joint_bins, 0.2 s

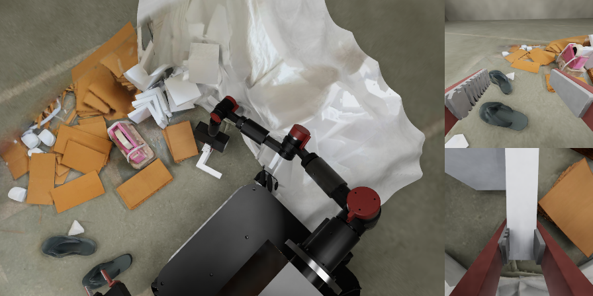R joints 148 -79 -128 -31 54 85 -100, 468 -245 123, -9 29 -95, 96 28 0, 19. L joints -49 -90 106 -140 28 35 -18, 385 399 321, 92 0 -40, 0 -100 -1, 70. Camera 295 -152 1433, 10 -10 -99, -71 -70 0

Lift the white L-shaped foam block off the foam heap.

109 133 136 93 120 125 177 43 128 128 128 128 128 128 128 255
